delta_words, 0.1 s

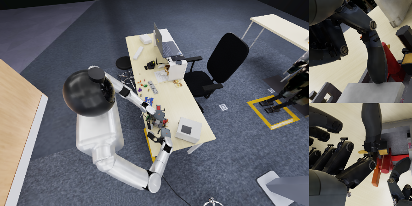R 34 1010 334, -34 94 2, 6 0 100, 36, tips 22 90 50, 6 151 132, -22 87 78, -43 102 82, -63 120 75. L 36 1032 484, 6 99 13, -94 1 35, 40, tips 20 -58 59, 15 -142 139, -18 -101 59, -38 -117 63, -56 -130 67. Camera 1081, 0 83 56, 100 0 0

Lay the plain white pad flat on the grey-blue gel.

R right 0 tipaway 0 open 4t500500500i500499500 L down 1 away 1 tipaway 0 close 40t500500499i500500500
